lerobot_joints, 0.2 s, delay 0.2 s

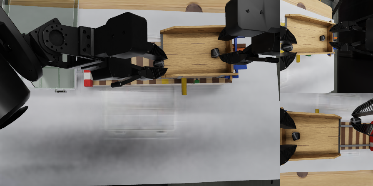R joints -86 -66 79 -123 -14 55 80, 422 -230 216, 1 22 -97, 100 2 2, 32. L joints -53 33 -50 -123 39 63 -39, 386 -86 217, 0 -79 -61, -100 0 -1, 17. Camera 295 -1 699, 7 -10 -99, -1 -100 9
{"right_j1.pos": -85.9, "right_j2.pos": -65.9, "right_j3.pos": 78.8, "right_j4.pos": -123.3, "right_j5.pos": -14.4, "right_j6.pos": 54.7, "right_j7.pos": 79.6, "right_grip.pos": 33, "left_j1.pos": -52.8, "left_j2.pos": 32.9, "left_j3.pos": -49.7, "left_j4.pos": -122.8, "left_j5.pos": 38.6, "left_j6.pos": 62.8, "left_j7.pos": -38.9, "left_grip.pos": 18}

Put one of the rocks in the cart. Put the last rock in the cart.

{"right_j1.pos": -77.2, "right_j2.pos": -76.5, "right_j3.pos": 71.2, "right_j4.pos": -115.2, "right_j5.pos": -30.0, "right_j6.pos": 31.3, "right_j7.pos": 70.2, "right_grip.pos": 21, "left_j1.pos": -56.8, "left_j2.pos": 21.7, "left_j3.pos": -54.5, "left_j4.pos": -112.1, "left_j5.pos": 34.9, "left_j6.pos": 62.6, "left_j7.pos": -37.2, "left_grip.pos": 0}
